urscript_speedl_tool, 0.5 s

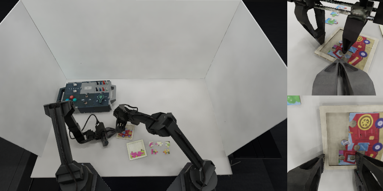R -122 1000 434, 0 100 -1, -12 -1 -99, 47. L -162 1004 405, 85 37 38, 41 0 -91, 0. Camera 1018, 1 83 56, 100 -2 0

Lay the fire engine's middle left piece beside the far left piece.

speedl(in_tool([-0.002, 0.003, 0.018, 0.00, -0.01, 0.00]), a=5) # right
rq_move(72) # right
speedl(in_tool([0.000, -0.001, 0.001, 0.00, 0.00, 0.00]), a=5) # left
rq_move(255) # left
